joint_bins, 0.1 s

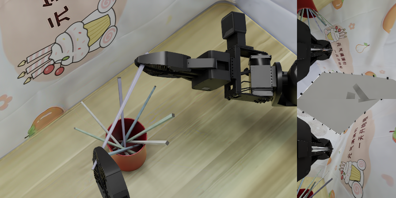R joints 12 -19 2 -109 -93 30 31, 444 -86 311, 66 66 36, 41 7 -91, 7. L joints 31 20 -17 -121 83 -6 -29, 384 88 297, 84 -40 36, -43 -8 90, 4. Camera 166 218 949, 30 -35 -89, -76 -65 0

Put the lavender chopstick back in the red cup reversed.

128 125 131 128 126 123 128 0 128 128 128 128 128 127 128 0
